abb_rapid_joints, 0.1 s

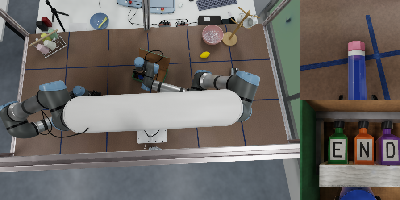R joints 28 -27 62 -84 108 92, 468 75 36, 0 0 -100, -39 -92 0, 57. L joints -28 -74 -104 -150 -116 24, 257 467 22, -4 -24 -97, -99 17 0, 48. Camera -148 13 1628, 24 0 -97, -5 -100 -1
T_ROB_R: MoveAbsJ [27.7,-27.0,61.6,-83.9,108.1,92.4], vmax, fine, tool0;
T_ROB_R: g_MoveTo 57.3;
T_ROB_L: MoveAbsJ [-28.4,-73.5,-103.9,-149.5,-115.8,24.4], vmax, fine, tool0;
T_ROB_L: g_MoveTo 48.3;

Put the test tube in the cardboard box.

T_ROB_R: MoveAbsJ [27.5,-26.8,60.6,-83.0,107.9,92.5], vmax, fine, tool0;
T_ROB_R: g_MoveTo 17.3;
T_ROB_L: MoveAbsJ [-28.1,-74.0,-103.2,-150.4,-115.7,24.0], vmax, fine, tool0;
T_ROB_L: g_MoveTo 8.2;
